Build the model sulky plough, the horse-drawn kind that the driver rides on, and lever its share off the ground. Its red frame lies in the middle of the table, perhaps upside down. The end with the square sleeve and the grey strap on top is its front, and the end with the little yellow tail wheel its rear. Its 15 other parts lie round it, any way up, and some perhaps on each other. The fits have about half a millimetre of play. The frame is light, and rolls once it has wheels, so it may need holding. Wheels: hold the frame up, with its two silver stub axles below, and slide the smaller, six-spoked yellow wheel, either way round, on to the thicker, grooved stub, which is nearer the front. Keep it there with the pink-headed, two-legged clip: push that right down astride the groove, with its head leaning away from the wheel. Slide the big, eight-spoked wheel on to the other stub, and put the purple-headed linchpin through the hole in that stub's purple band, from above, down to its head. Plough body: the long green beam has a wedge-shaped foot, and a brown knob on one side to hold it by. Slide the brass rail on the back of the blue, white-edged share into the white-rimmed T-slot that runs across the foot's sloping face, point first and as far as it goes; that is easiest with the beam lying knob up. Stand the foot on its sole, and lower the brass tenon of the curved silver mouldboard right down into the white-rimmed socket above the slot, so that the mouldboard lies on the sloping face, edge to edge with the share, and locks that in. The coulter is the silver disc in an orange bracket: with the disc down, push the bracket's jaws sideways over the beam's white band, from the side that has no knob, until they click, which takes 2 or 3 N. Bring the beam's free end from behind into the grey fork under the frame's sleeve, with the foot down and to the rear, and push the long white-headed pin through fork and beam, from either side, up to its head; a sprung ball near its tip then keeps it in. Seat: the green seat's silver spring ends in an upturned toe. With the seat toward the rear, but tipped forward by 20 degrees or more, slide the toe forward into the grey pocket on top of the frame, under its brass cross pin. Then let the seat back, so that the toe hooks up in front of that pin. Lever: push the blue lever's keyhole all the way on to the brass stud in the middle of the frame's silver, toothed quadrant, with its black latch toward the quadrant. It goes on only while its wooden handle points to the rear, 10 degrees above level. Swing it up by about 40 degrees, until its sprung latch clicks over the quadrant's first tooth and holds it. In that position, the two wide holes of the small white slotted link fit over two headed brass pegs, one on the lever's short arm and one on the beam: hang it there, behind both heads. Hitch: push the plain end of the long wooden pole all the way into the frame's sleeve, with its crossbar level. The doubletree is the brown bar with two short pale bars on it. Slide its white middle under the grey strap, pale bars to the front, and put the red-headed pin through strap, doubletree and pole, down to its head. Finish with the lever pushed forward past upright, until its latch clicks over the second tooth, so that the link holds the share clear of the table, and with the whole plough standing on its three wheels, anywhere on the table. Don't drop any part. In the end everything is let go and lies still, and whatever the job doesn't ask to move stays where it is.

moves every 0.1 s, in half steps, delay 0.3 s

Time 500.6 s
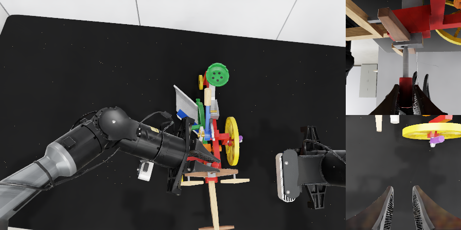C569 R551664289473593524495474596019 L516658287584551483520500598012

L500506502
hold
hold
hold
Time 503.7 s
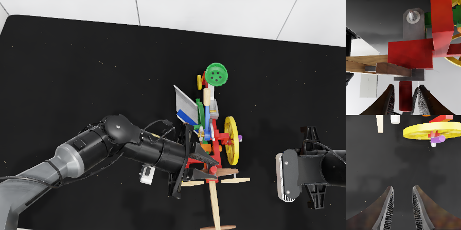C569 R551664289473593524495474596019 L517667286584551482521500598023

L500494500
L500494500
L490488501
L480482504
L464470505
L454460502
L465470495
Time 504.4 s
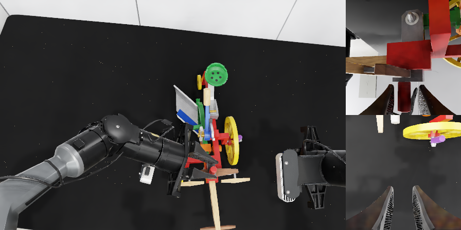C569 R551664289473593524495474596019 L516667287585551483520500598024

L481484492
L493494491
L497498490
L497498492
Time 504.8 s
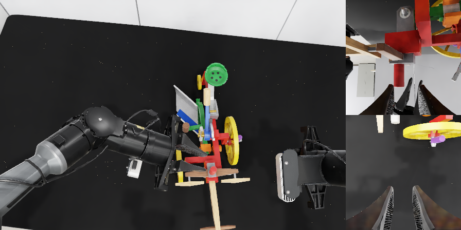C569 R551664289473593524495474596019 L510661289585550485518499598024

L497498492
L499498494
L500498496
hold
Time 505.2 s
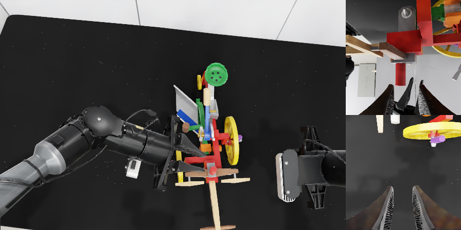C569 R551664289473593524495474596019 L510661289585550484519500598024

hold
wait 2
R484500501500506504510 L501498512516506497476
R470498503503516510510 L500496524529510491476
R460498504503522514505 L501494534541514490490
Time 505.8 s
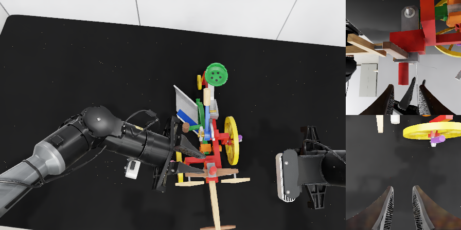C569 R551664289473593524495474596019 L510661288585551483520500598024

R456498504503526516500 L502494540545516490500
R456500502504526518500 L502494544543514490500
R456500502502526518500 L502496544543514490500
R456500500502524520500 L502498544543514490500
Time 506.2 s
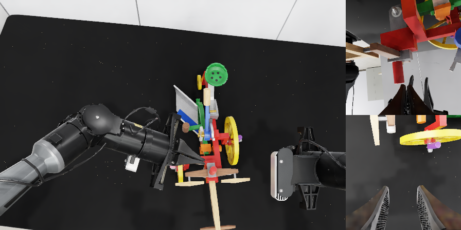C569 R547663289471592527503473596028 L509660291585550485526485595000

R458500500502524520500 L502496544545514490500
R458498498502524520500 L500496544545514490500
R460498498502524522500 L500494544545514490500
R459496496500524522500 L500494544545512490500
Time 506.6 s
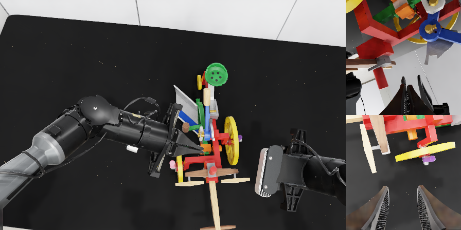C569 R541663290466589532518473595028 L509659297586549489533461586000

R459496496500522522500 L500494544545512492500
R461496496498522522500 L500494544545512492500
R463496493498522522500 L498494546545512492500
R463496493498522522500 L498494546546512494500
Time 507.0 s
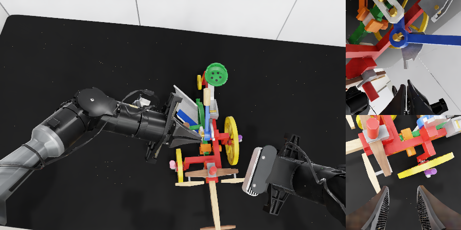C569 R535662289462585536531475592028 L509659302588547493537442573000

R463494491498522524500 L498494546546510494500
R465494491496522524500 L496494545548510494500
R465494491496520524500 L496496545548510494500
R467494491496520524500 L497498553548510496500
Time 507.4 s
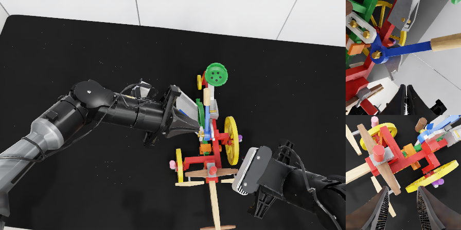C569 R528661288456580540545481587028 L508658309589545497540424550000

R467494491496520524500 L499502558548510496500
R475496492496516520500 L503508558538506496500
R481498494497512514500 L505514552528504497500
R487498495497508510500 L506516546520502498500
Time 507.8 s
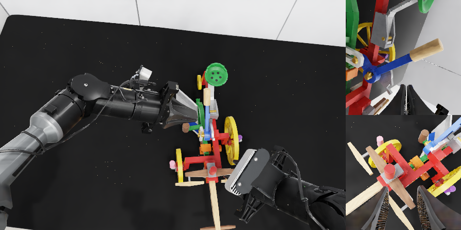C569 R523660286451576543557490582028 L507657315590543501541413526000

R490498497499506508500 L508514539516500499500
R492500499501506506500 L507510533514500499500
R492500499501504506500 L505508530512498499500
R494500499501504506500 L503506530510498499500
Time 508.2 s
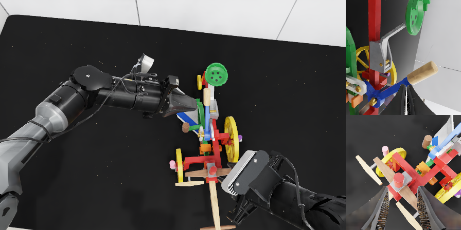C569 R520659285448573545562496578028 L507659321591542504541410511000

R494500499501504506500 L503508530510498497500
R494502497501504506500 L503508532510498497500
R494502499 L502506526508498499500
R496502498 L504504520506498499500
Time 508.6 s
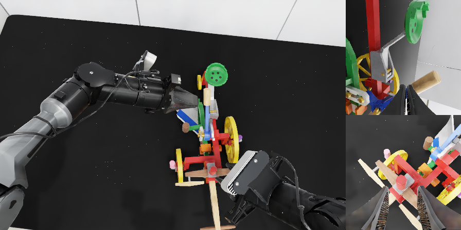C569 R519659285447572545564498577028 L508660324591542504541409506000

L501502514
L501502512
L501502512
L501504512
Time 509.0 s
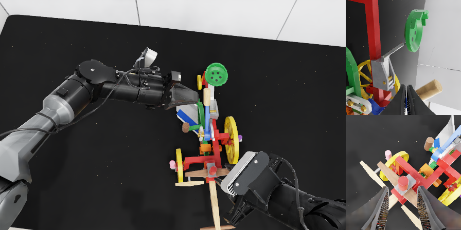C569 R519659284447571546565499576028 L508661326591541505541409504000

L501502510
L499502508
L501500506
L500498504
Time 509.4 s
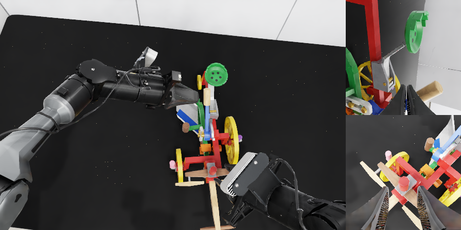C569 R519659284447571546565499576028 L509662327591541505541409503000

hold
hold
hold
R493516507
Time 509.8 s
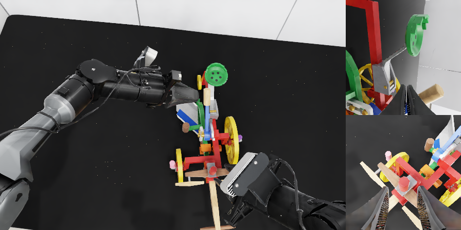C569 R519659284447571546565499576028 L509662327591541506541409503000

R485528513
R483534516
R487530513
R489526511
R489526511
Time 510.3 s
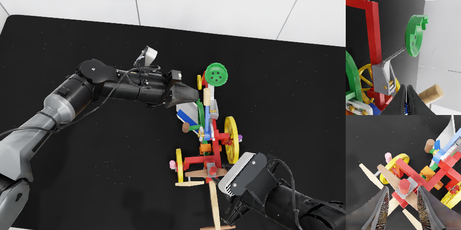C569 R517660285446570547566500575028 L509662327591541506541409503000

R487526511
R489524511
R491522509
R491522509
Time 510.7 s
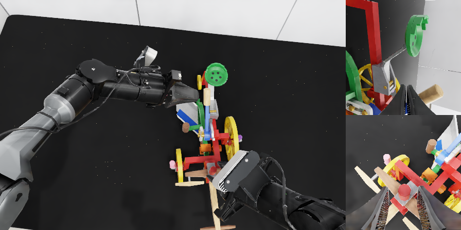C569 R516663286446570547566500575028 L509662327591541506541409503000

R489522509
R493520507
R496514504
R498512502
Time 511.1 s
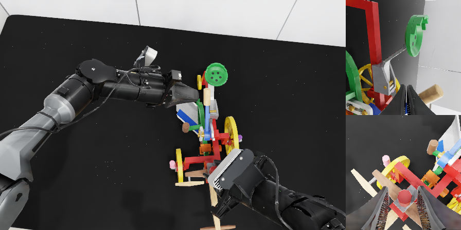C569 R514666288446570547566500575028 L509662327591541506541409503000

R498510502
R498510502
R498510502
R498508502
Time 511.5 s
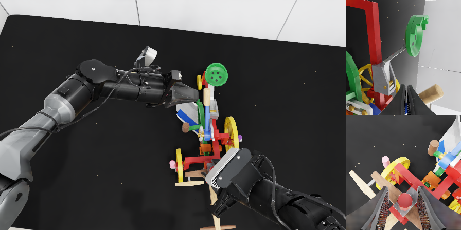C569 R513667288446570547566500575028 L509662327591541506541409503000

R500504502
hold
hold
R500498500500500500472
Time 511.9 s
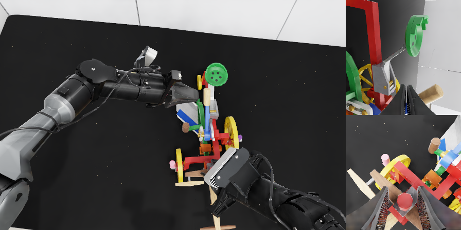C569 R513668289447571546565500576028 L509662327591541506541409503000

R500500500500500500472
R500500500500500500487
R500500500500500500488
R500500500500500500488
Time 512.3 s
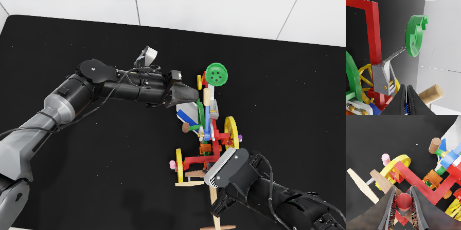C569 R513668289446571546565500576013 L509662327591541506541409503000

R500500500500500500488
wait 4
L516508502
L535514505
L543518506500498500500
L550518499
L535500489
L520484480
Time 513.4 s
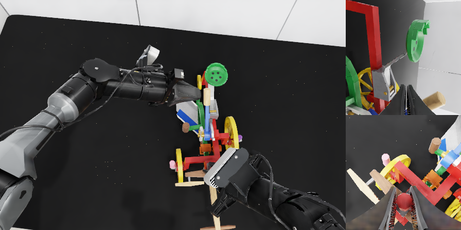C569 R513668289446571546565500576013 L511663329591541507541409503000

L508472475
L503464472
L503466468
L503472466
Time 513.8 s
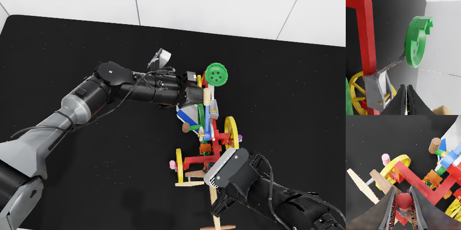C569 R513668289446571546565500576013 L516665328591541507541409504000

L502480462
L502484458
L502486456
L502488454
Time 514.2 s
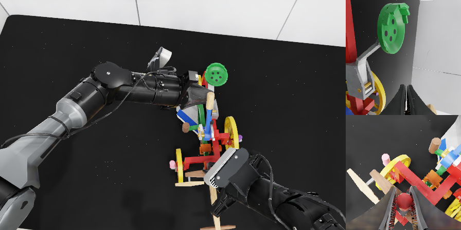C569 R513668289446571546565500576013 L517657325591540508539408504000

L503486447
L509482441500506500500
L511486441500508500500
L511490443500508500500
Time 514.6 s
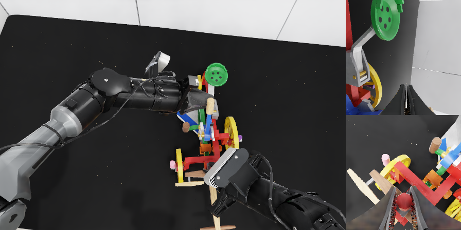C569 R513668289446571546565500576013 L516655322591541510540409505000

L509494445500508500500
L509496445500508500500
L510498453500508500500
L510498455500508500500
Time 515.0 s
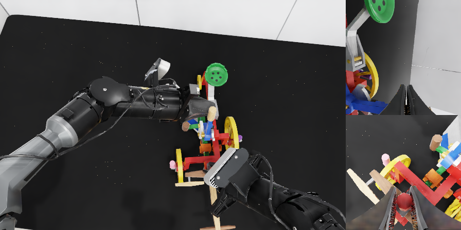C569 R513668289446571546565500576013 L516653316591541511541409504000

L512500453500510500500
L512500453500510500500
L511500451500510500500
L509500451500510500500
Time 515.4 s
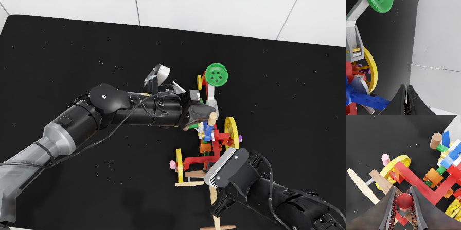C569 R513668289446571546565500576013 L516653313590541512541409505000

L509500451500510500500
L510502455500512500500
L510500461500512500500
L511500463500512500500
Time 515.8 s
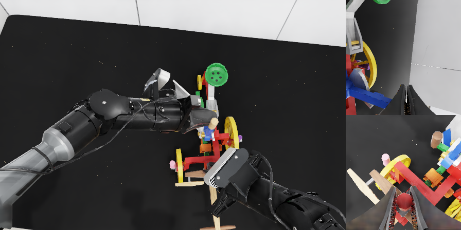C569 R513668289446571546565500576013 L516653311590541512541409505000

L511500463498510500500
L509500465500510500500
L509502465498510500500
L507500471500510500500
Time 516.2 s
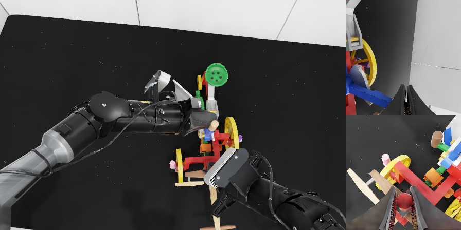C569 R513668289446571546565500576013 L517653310590541512541409505000

L506500479498508500500
L504500484498506500500
L503500488
L499500494
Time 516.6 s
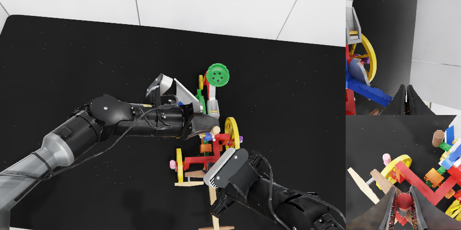C569 R513668288446571546565500576013 L517653308591541511541409503000

hold
hold
hold
hold
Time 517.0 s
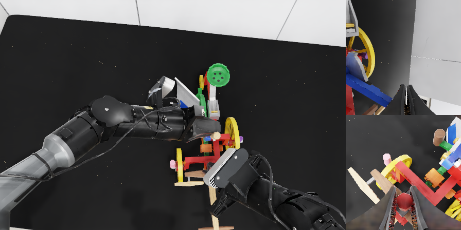C569 R513668288446571546565500576013 L518653306591541508541409503000

hold
hold
hold
hold
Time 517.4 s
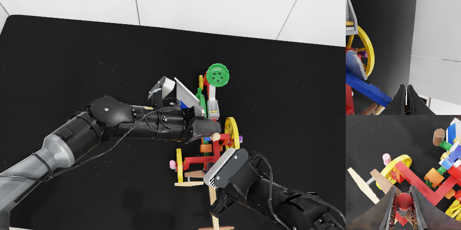C569 R513668288446571546565500576013 L518653305591541508541409503000

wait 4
L499500512
L498500522
L499498530
L497498536
L489496533
L477492532
L479494532
L477490530504494500500
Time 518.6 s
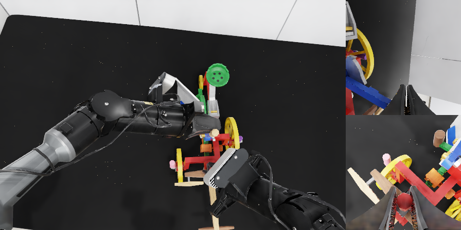C569 R513668288446571546565500576013 L518652307591541506541409503000

L475486529504492500500
L474484527504492498500
L474484525504492498500
L474488523504492500500
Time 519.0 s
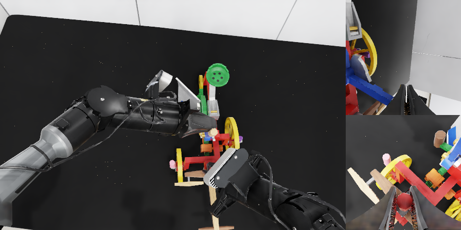C569 R513668288446571546565500576013 L516652307591541503541409503000

L474492523504492500500
L474492521504492500500
L478496522502492500500
L484498522502494500500
